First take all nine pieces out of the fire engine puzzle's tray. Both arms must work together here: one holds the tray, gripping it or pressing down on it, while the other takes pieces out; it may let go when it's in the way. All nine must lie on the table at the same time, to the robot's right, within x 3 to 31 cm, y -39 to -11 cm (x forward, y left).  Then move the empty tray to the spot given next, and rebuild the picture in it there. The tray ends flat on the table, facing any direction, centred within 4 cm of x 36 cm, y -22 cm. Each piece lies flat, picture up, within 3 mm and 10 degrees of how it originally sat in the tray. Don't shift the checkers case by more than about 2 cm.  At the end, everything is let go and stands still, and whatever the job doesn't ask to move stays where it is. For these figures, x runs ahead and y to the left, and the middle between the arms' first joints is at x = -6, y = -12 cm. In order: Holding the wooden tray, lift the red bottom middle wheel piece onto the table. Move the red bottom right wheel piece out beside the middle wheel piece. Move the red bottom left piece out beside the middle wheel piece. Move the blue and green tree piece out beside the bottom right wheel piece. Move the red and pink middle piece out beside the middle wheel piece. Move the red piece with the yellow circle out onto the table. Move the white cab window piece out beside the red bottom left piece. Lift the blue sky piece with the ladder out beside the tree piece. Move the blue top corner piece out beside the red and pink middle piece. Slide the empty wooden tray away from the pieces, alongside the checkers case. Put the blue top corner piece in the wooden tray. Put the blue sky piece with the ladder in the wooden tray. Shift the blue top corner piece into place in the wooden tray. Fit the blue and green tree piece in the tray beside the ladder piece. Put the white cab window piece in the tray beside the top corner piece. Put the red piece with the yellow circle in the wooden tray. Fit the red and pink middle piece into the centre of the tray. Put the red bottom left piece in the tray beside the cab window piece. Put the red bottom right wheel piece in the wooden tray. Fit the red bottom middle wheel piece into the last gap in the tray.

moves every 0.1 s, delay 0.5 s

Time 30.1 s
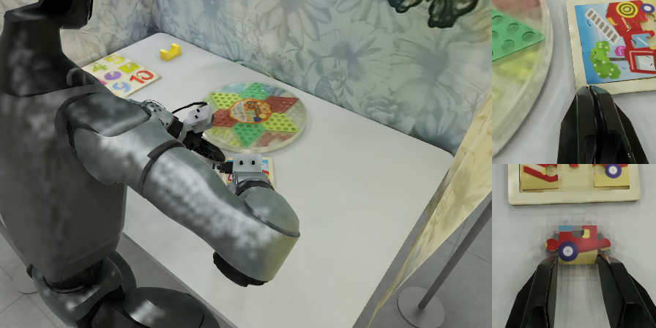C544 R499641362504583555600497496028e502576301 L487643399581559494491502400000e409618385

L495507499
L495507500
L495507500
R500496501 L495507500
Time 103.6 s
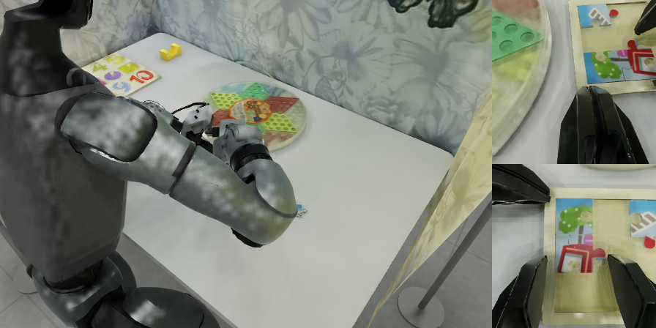C544 R492640386503583555600498498044e505591322 L487643399581558494491502400000e409618384

R505504496 L495507500499499503500
R506504496 L495507500499499503500
R507504496 L495507500499499503500
R508504495 L495507500499499503500
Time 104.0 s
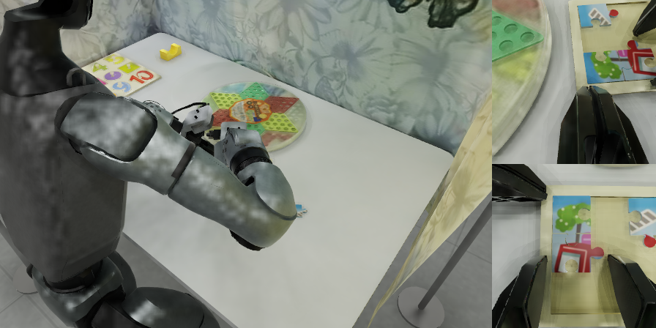C544 R493641386503583556600498498044e505591321 L487643399581558494491502400000e409618384

R509504495498502499500 L495507500499499503500
R507505495497502499494 L495507500499499503500
R504505496498501499494 L495507500499499503500
R503505496498501499492 L495507500499499503500
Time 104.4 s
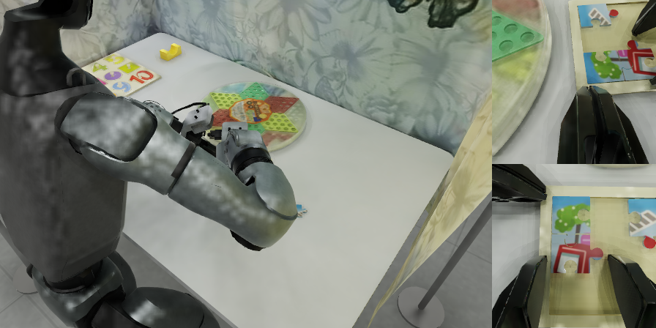C544 R493641386501583556600499499044e505591321 L487643399581558494491502400000e409618384

R501504497498501499495 L495507500499499503500
R500504496 L495507500499499503500
R499504496 L495507500499499503500
R499504496 L495507500499499503500
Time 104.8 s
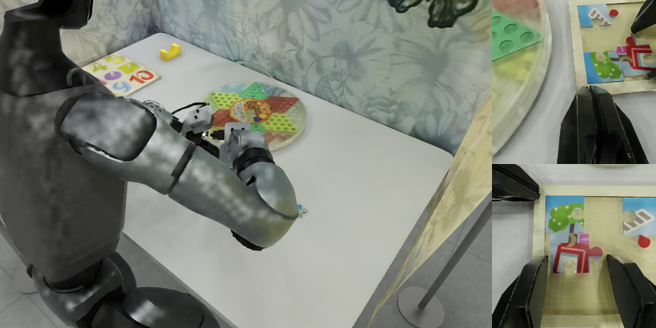C544 R494641386502583556600499498039e505591321 L487643399581558494491502400000e409618384

R499504496 L495507500499499503500
R499504496 L495507500499499503500
R499504496 L495507500499499503500
R499504496498500501489 L495507500499499503500
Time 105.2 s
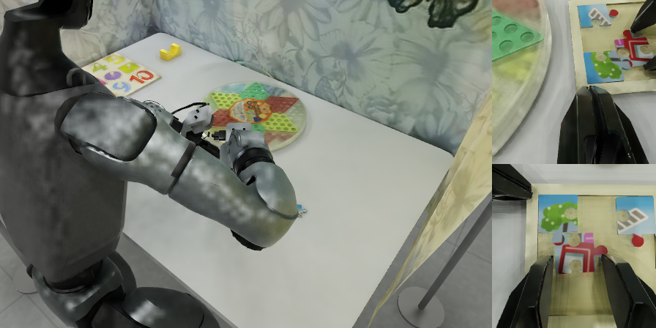C544 R495641386504583556600497497034e505591321 L487643399581558494491502400000e409618384

R499503496498500501489 L495507500499499503500
R498503496498500501494 L495507500499499503500
R498503496498500501495 L495507500499499503500
R498503496498500501495 L495507500499499503500
R498503497498500501495 L495507500499499503500
R498503497499500501506 L495507500499499503500
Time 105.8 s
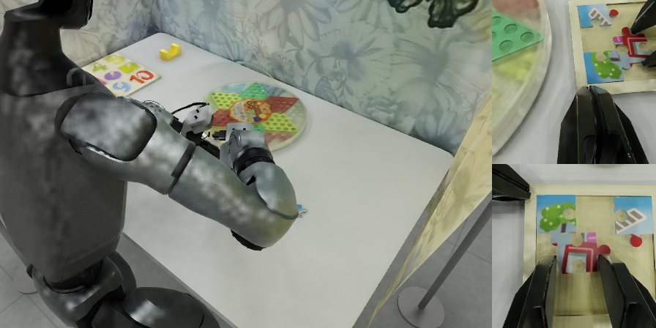C544 R495641386504583556600497497028e505591321 L487643399581558494491502400000e409618384

R498503497 L495507500
R498503497 L495507500499499503500
R498503496 L495507500499499503500
R498503496 L495507500499499503500
R498503496 L495507500499499503500
R498503496 L495507500499499503500
R498503496 L495507500499499503500
R498503496 L495507500499499503500
R498503496 L495507500499499503500
R500501498 L495507500499499503500
R501499500 L495507500499499503500
R501497500 L495507500499499503500
R501494500 L495507500499499503500
R501492500 L495507500499499503500
R501489501 L495507500499499503500
R498486495 L495507500499499503500
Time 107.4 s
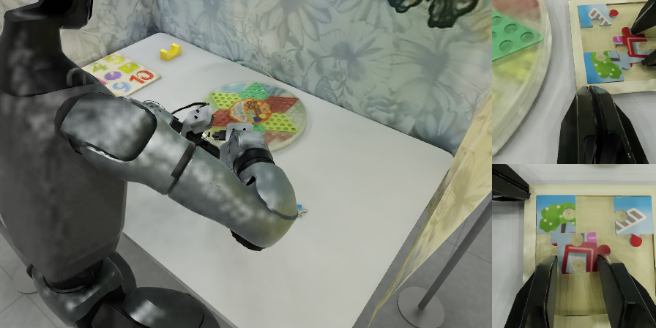C544 R495641386504583556600497497028e505591321 L487643399581558494491502400000e409618384

R495486487 L495507500499499503500
R491489476 L495507500499499503500
R487492471 L495507500499499503500
R489493479503500501500 L495507500499499503500
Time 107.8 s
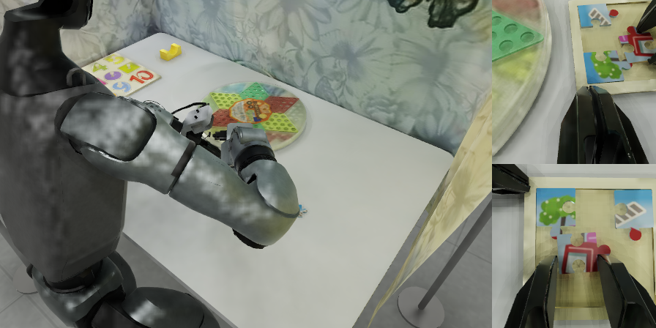C544 R496641385504585553600498497028e506589320 L487643399581558494491502400000e409618384

R490493480504499500500 L495507500499499503500
R491494476504500499500 L495507500499499503500
R492495478503500499500 L495507500499499503500
R491493481505499499500 L495507500499499503500
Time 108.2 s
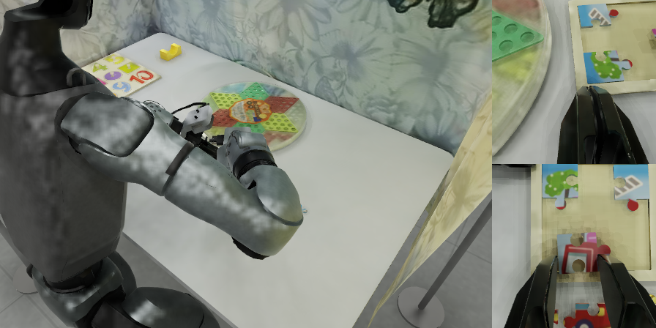C544 R493639374504586551600498496028e505586313 L487643399581558494491502400000e409618384

R490494475504499499500 L495507500499499503500
R491495478504499499500 L495507500
R492498490505499500500 L495507500
R494505492505499500500 L495507500499499503500
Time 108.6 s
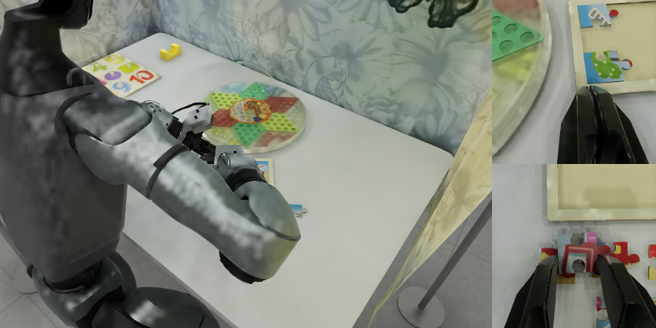C544 R490639364504586551600498495028e503579303 L487643399581558494491502400000e409618384

R495508492 L495507500499499503500
R497508496 L495507500499499503500
R497505500 L495507500499499503500
R498505499 L495507500499499503500
